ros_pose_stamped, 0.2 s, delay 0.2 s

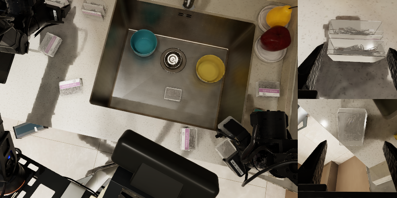R 305 -208 292, 1 2 -100, 90 -44 0, 74. L 478 498 249, 79 16 -59, 20 -98 1, 82. Camera 241 33 903, 14 7 -99, 45 -89 0
right_pose: {position: {x: 0.3048, y: -0.2076, z: 0.2924}, orientation: {x: -0.848, y: -0.531, z: -0.007, w: 0.006}}
right_gripper: {position: 0.0744}
left_pose: {position: {x: 0.4781, y: 0.4977, z: 0.2494}, orientation: {x: -0.887, y: -0.092, z: -0.451, w: 0.042}}
left_gripper: {position: 0.0818}

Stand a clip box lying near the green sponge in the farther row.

right_pose: {position: {x: 0.3030, y: -0.2074, z: 0.2913}, orientation: {x: -0.847, y: -0.532, z: -0.004, w: 0.000}}
right_gripper: {position: 0.0745}
left_pose: {position: {x: 0.4652, y: 0.4950, z: 0.2569}, orientation: {x: -0.887, y: -0.091, z: -0.450, w: 0.042}}
left_gripper: {position: 0.0840}
